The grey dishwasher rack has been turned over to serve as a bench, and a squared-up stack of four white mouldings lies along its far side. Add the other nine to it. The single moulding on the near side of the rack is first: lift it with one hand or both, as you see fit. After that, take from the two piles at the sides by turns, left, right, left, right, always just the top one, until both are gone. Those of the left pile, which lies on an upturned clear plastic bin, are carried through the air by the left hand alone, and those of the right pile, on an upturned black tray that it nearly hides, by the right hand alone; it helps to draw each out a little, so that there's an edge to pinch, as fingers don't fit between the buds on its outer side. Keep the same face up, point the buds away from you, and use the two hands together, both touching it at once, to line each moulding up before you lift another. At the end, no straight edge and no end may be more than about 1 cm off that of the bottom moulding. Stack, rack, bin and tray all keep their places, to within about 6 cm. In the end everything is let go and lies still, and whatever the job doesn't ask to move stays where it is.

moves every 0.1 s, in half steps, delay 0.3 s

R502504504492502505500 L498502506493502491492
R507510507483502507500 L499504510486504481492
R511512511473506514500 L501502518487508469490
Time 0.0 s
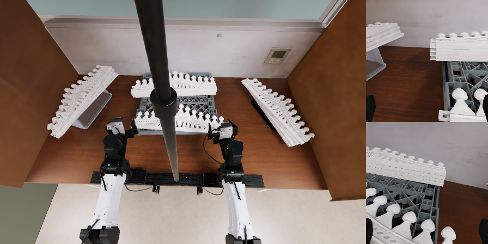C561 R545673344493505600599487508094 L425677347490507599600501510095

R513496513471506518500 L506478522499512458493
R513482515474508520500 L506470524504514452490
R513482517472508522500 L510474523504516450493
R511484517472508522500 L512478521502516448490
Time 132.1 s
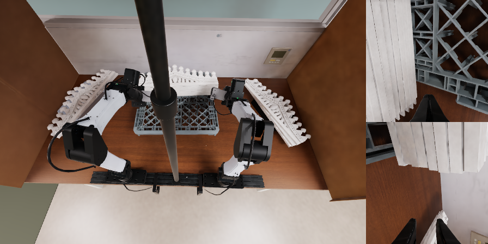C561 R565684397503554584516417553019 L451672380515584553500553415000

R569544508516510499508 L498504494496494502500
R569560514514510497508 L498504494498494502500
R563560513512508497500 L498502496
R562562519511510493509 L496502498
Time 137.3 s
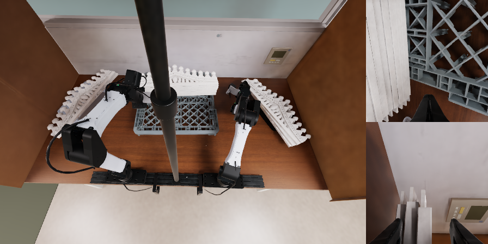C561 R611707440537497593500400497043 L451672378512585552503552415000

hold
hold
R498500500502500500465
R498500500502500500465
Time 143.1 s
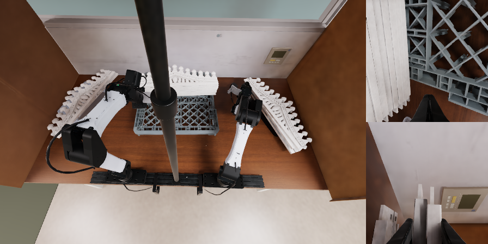C561 R613703435541496591501400495025 L451672378512585552503552415000

R478510522500494498490
R478510522500494500490
R478510522500494500490
R477512518500492500490
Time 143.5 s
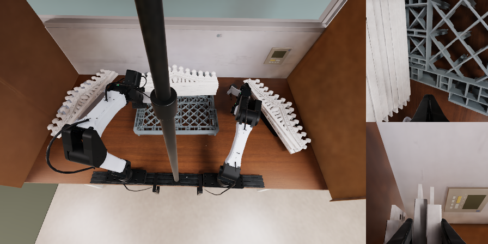C561 R613705435541497591501400496025 L451672378512585552503552415000

R483514511498494500490
R490512505
R496504502
hold
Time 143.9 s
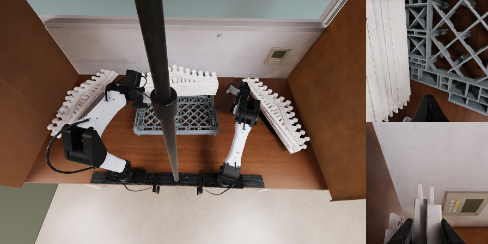C561 R611705437541496591500400495025 L451672378512585552503552415000

hold
hold
hold
hold
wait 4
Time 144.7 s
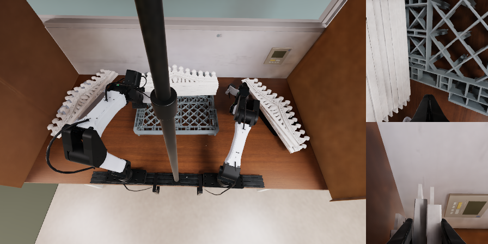C561 R610706438540497592500400496025 L451672378512585552503552415000

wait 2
R500506500
R500512500
R500514500
R500518500
R500520498
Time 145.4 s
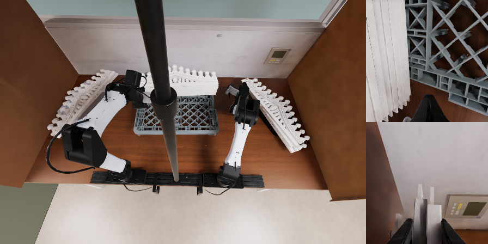C561 R610706438539497592500400496025 L451672378512585552503552415000

R500520498
R500518498
R500514498
R500510496502500506490
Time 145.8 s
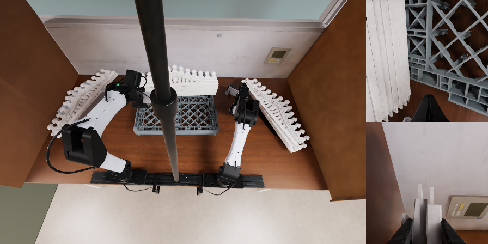C561 R610708438539497592499400497025 L451672378512585552503552415000

R500510496502500506490
R500510496502500506490
R500512496500500506490
R500512496
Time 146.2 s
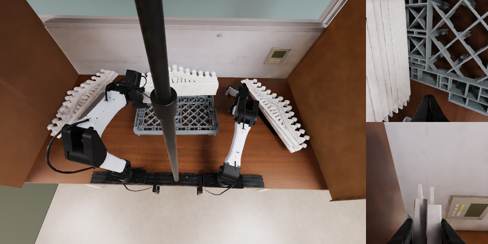C561 R610709438539496592498400497025 L451672378512585552503552415000

R500512496
R500510496
R500510498
R500510498
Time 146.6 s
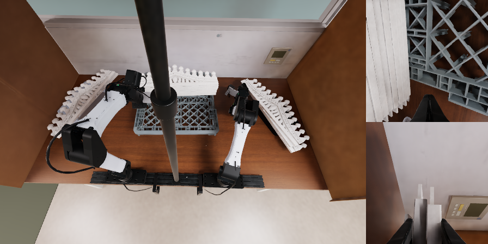C561 R610708438539496592498400496025 L451672378512585552503552415000

R500510498
R500508498
R500508498
R500508498
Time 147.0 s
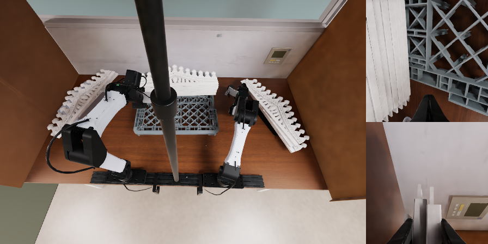C561 R610709438539496592499400496025 L451672378512585552503552415000

R500508498
R500508498
R500506498
R500506498
R500506498
R500506498
R500506498
R500506498
R500506498
R500506498
R498506504
R495506510
R492506519
R488502525
R488502523
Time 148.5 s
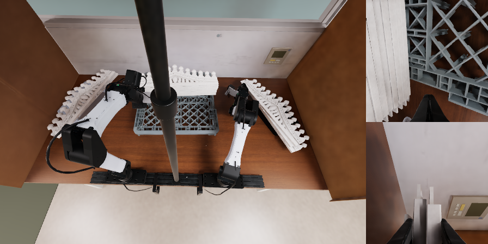C561 R610709438539496592500400496024 L451672378512585552503552415000

R488502523
R488502523
R486502523
R484504525
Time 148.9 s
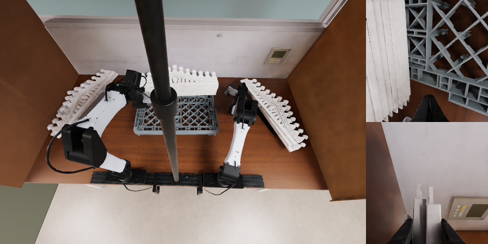C561 R610709440540496591500400495024 L451672378512585552503552415000

R484504527
R484502523
R487504515
R489504511
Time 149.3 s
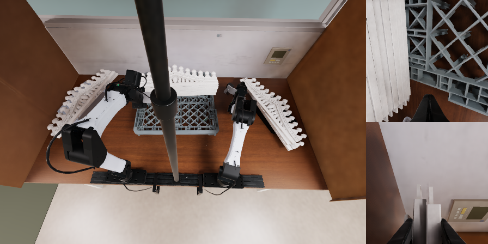C561 R609709443541496591500400495024 L451672378512585552503552415000

R493504511
R493504511
R493504511
R491502509
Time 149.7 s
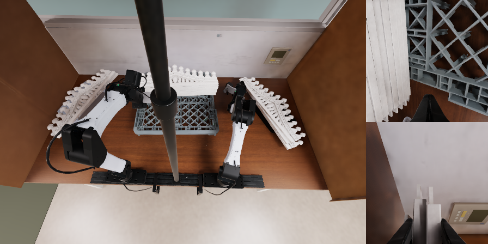C561 R608709444541496591500400495024 L451672378512585552503552415000

R492504505
R494504502
R496504502
R496504502
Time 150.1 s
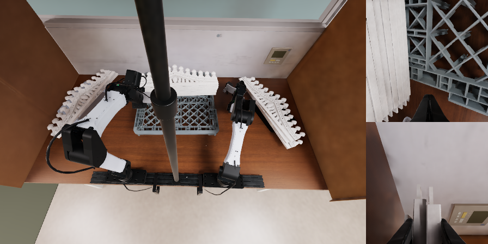C561 R608709445541496591500400495024 L451672378512585552503552415000

R496502502
R496502500
R496502500
hold
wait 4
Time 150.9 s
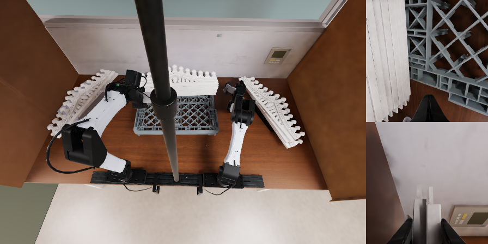C561 R608709445540496592500400495024 L451672378512585552503552415000

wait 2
R500502498500500500521
R500502498500500500521
R502502498500502498515
R512492495500506496500
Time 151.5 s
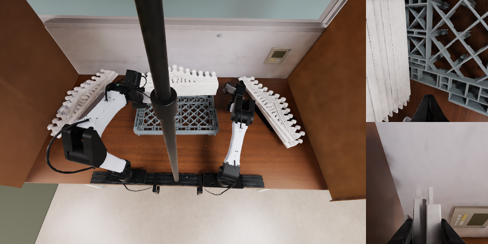C561 R607709445539496592501400495027 L451672378512585552503552415000

R520486494502508496500
R518486495502506496500
R515482491502506496500
R511478489502506496500
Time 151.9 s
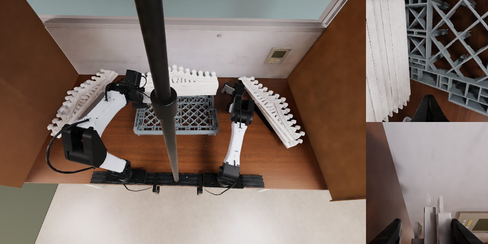C561 R605711446537497593503400496044 L451672378512585552503552415000

R507474487502504496500
R507470485
R507470489
R507470493
R510470495
R510470495
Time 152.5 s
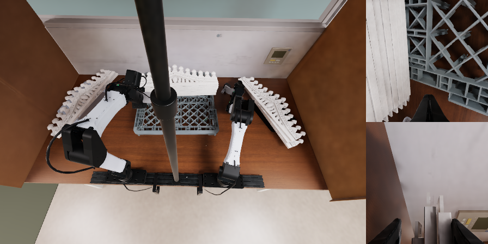C561 R604712445537497593502400496044 L451672378512585552503552415000

R510470495
R508470497
R506470500
R506472502
